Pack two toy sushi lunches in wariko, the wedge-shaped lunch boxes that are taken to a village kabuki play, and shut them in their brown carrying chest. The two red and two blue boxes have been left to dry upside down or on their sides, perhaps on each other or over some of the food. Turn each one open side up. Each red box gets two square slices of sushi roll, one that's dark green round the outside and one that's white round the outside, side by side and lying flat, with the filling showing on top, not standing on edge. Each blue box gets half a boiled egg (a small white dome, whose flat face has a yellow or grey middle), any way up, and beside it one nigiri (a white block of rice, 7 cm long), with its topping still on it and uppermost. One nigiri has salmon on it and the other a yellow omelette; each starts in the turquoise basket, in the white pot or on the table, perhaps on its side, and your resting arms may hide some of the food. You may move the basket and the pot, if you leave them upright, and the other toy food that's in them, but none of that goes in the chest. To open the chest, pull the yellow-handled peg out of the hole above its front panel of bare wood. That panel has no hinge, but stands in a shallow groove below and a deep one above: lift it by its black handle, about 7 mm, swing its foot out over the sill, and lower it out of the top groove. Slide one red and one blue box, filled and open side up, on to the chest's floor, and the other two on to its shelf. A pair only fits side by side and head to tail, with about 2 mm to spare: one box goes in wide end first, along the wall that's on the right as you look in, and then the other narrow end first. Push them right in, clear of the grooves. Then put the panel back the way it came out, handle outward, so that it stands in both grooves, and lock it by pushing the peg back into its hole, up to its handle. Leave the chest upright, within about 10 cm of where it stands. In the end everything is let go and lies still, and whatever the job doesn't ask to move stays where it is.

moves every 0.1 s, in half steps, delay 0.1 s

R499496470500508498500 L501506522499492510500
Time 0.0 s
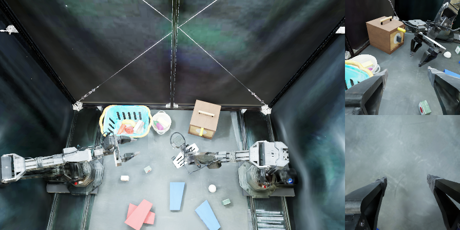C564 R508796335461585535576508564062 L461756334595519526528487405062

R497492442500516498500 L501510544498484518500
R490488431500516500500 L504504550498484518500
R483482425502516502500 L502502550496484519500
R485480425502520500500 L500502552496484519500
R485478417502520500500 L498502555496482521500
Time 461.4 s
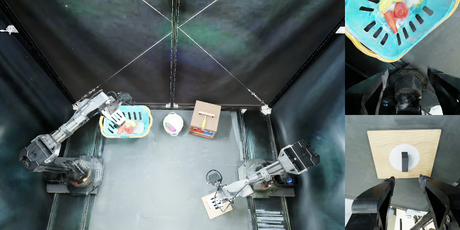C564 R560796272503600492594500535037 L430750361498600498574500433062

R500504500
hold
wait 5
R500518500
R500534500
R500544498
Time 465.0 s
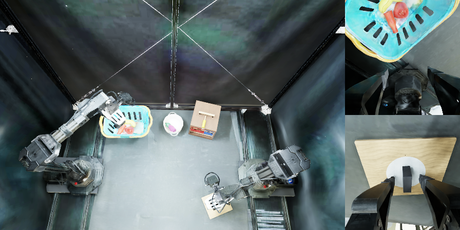C564 R560809272504600492594499534030 L430750361498600498574500433062

R500500500500500502477
R500500500500502500489
R502500502500502500489
R502500502500502500489
R501472506
R499446510504502500490
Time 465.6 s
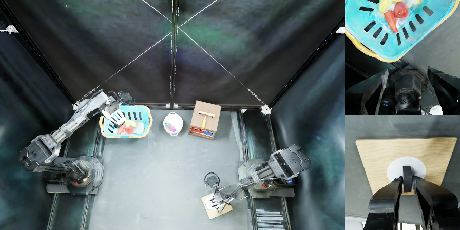C564 R560808272503600492594500535011 L430750361498600498574500433062

R486436554527510503490
R473442596547516505490
R462448625561518507490
R459452638567520508490
R458456644569522508490
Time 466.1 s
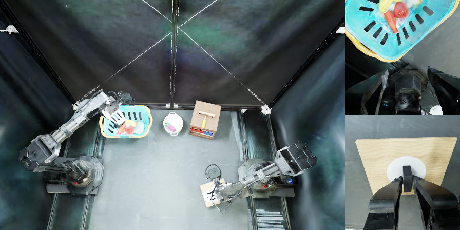C564 R556796287501598519597494526011 L430750361498600498574500433062

R460464643569522506490
R460474645569522506490
R462482645571522506490
R462492645571522506490
R462498643571520506490
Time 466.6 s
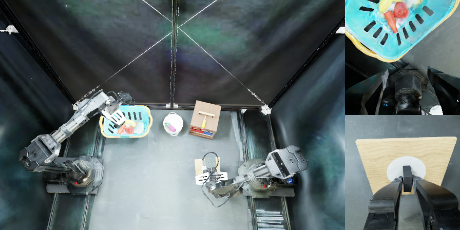C564 R548790317502576564600493505011 L430750361498600498574500433062

R464504641571520504490
R464506639569520504490
R472508626559518503490
R480508611549514502490
R495508583530508501490
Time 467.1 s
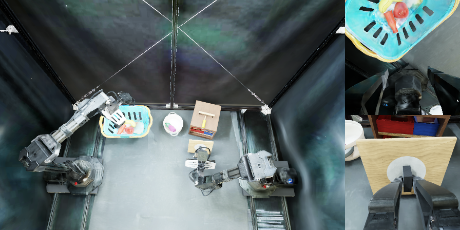C564 R540791345512539591599499488011 L430750361498600498574500433062

R505510560518504500490
R511510545508502501490
R514512539
R515508528
R516504518
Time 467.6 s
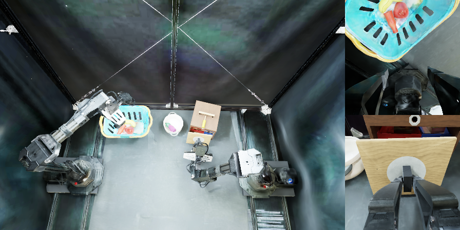C564 R539794356513530594599502485011 L430750361498600498574500433062

R513500511
R513498509
R513500509
R513500509
R513500509
R513500509
R513498509
R513500509
R513500509
R513500509
R513498509
R513498509
R513498507
R511498505
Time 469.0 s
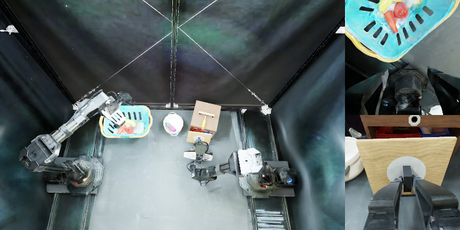C564 R540794357513530594599501485011 L430750361498600497574500433062

R511498505
R509498505
R509498505
R506498503
R506500503
R506500503
R506498503
R507500509
R512500517
R513502523
R513502525
R510500517
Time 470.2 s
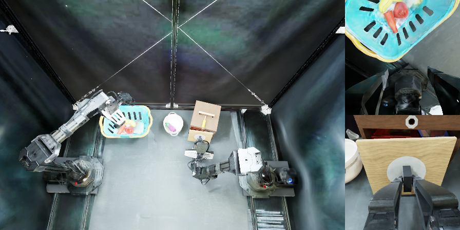C564 R541795359514529595599501485011 L430750361498600497574500433062

R507500507
R510498501502502500490
R514498498
R518498498
R520498498502504498490
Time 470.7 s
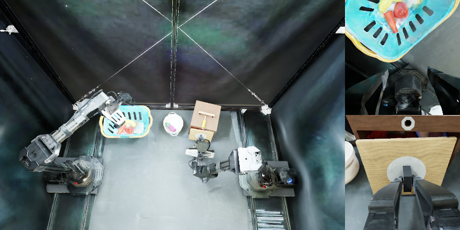C564 R543795361515529595599501484011 L430750361498600497574500433062

R514496496
R512494497
R510496501500506500490
R511496505500508500490
R509496507500510500490
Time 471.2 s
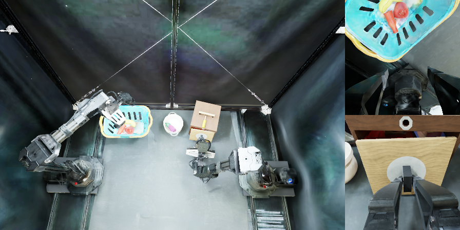C564 R544795361515528595599501484011 L430750361498600497574500433062

R507496509500512500490
R507496511500512500490
R506496513502512500490
R506496513502512500490
R504496514502510498490
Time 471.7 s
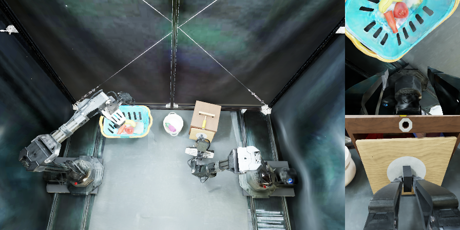C564 R544795361520529594598502479011 L430750361498600497574500433062

R501496512500508498490
R499496510500508498490
R497496508
R499496506
R498498502
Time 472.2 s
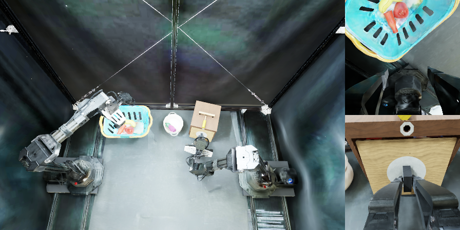C564 R544794363525529593597501474011 L430750361498600497574500433062

hold
hold
R498496502
R498496502
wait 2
R502494504504498500490
R502490504506498499490
R505488506506498499490
R503486506508498499490
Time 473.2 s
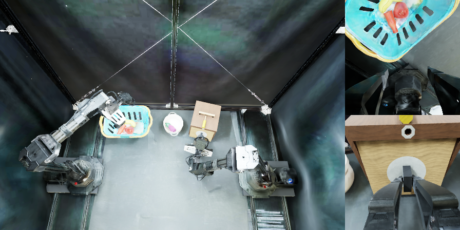C564 R544794364525527593597501474011 L430750361498600497574500433062

R502484504508498499490
R504484504508498499490
R502484504508498499490
R502482504508500499490
R504488502
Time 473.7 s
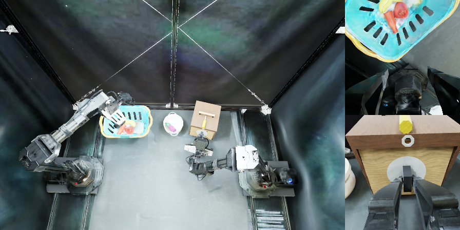C564 R544791364525522594597501474011 L430750361498600497574500433062

R502492500
R502498500500500500490
R502500498
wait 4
R502500500502498500490
R502500504506500499490
R502500504508500499490
R503500506510500497490
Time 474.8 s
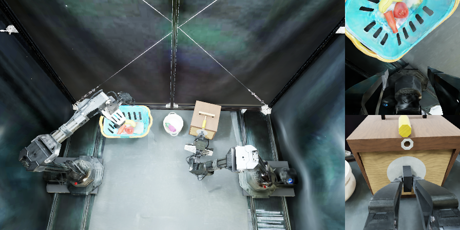C564 R544790365525520595597501474011 L430750361498600497574500433062

R502500504510500497490
R502500504510500499490
R501500506508500499490
R501502506508500499490
R500508504
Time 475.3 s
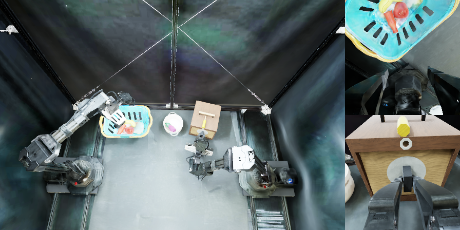C564 R545790365525514596597501474011 L430750361498600497574500433062

R500512504
R500510504
R500506502
R498506502
R500506502
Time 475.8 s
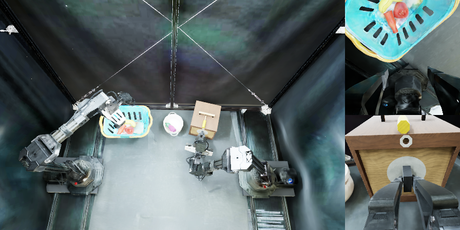C564 R545791366525511596597501475012 L430750361498600497574500433062

R500506502
R500506502
R500506502
R500506502
R500506502
R500506502
R500506502
R500506502
R500506502
R500504502
R500504502500500500515
R500506502500500500515
R500504502500500500513
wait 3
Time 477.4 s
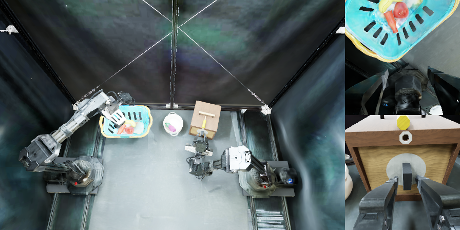C564 R545792366525511596597501474026 L430750361498600497574500433062

hold
R500496504
R501496506
R503496508
R503496510
R503496510
R505494509
R505494506
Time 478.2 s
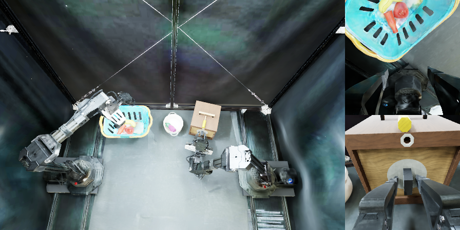C564 R545792368525511596597501474026 L430750361498600497574500433062

R505494506
R505494506
R505494506
R500492486500500500510
R496490468500500500510
R493490458500500500506
R488490465
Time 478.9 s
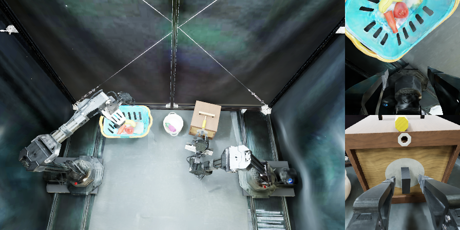C564 R546792366526511596596501473035 L430750361498600497574500433062

R489490471
R491490475
R489490473
R489490475
R491490477
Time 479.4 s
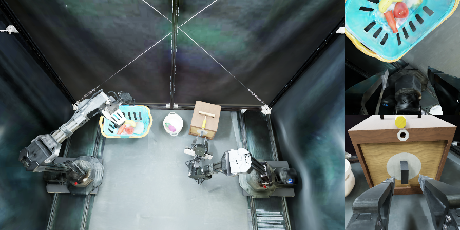C564 R544791361526511596596501474035 L430750361498600497574500433062

R491490477
R491492477
R492492481
R492492485
R495494491
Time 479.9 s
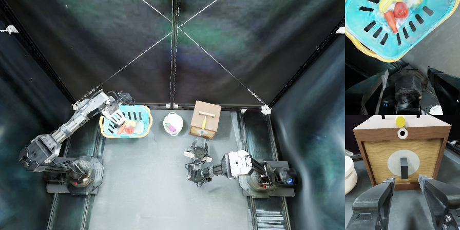C564 R543791357526511596596502474035 L430750361498600497574500433062

R495494493
R495494493
R495494493
R495494493
R495494494
R498494496
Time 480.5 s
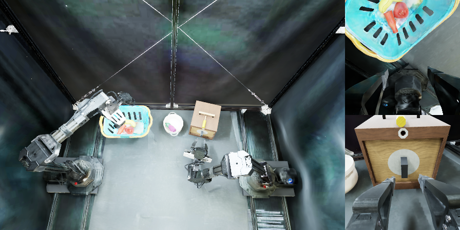C564 R543791357526511596597501474035 L430750361498600497574500433062

R500496500
hold
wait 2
R501472508496500500500
R502444514494500501500
R505414526490500503500
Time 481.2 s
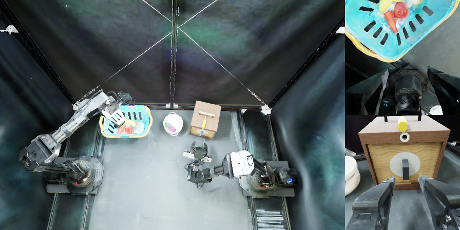C564 R542787356525512596597501475035 L430750361498600497574500433062

R510400533488500501500
R512406535490502503500
R512420531490502503500
R506456519
R501482512
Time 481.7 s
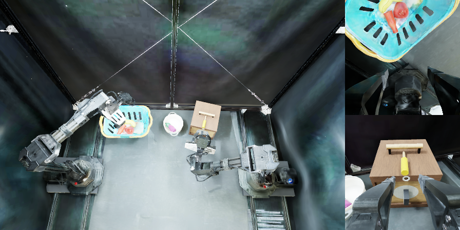C564 R543768361524520595597500475035 L430750361498600497574500433062

R499498506
R496500504
R498502504
R497500506
R497500506
R499500506
R499500506
R499500506
R499502506
R499502506
R498500504
R498500504
R498500504
R502506518
R506514534
R509520545
